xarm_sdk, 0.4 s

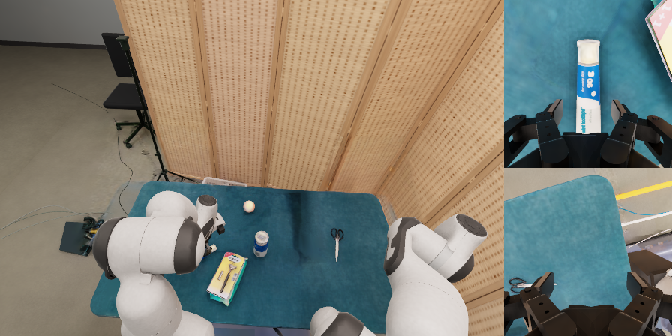R 257 -495 304, 0 0 -100, -98 20 0, 85. L 367 283 76, -13 16 -98, -77 -64 0, 58. Camera -118 37 1154, 69 4 -73, 10 -99 4
right.set_servo_cartesian([257.0, -494.7, 303.9, -179.9, -0.1, -101.5])
right.set_gripper_position(850)
left.set_servo_cartesian([366.9, 283.0, 76.3, 179.8, 11.9, -50.4])
left.set_gripper_position(579)

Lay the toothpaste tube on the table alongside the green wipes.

right.set_servo_cartesian([256.8, -494.7, 303.8, -179.9, -0.1, -101.6])
right.set_gripper_position(847)
left.set_servo_cartesian([368.2, 280.1, 75.2, 179.8, 11.9, -50.4])
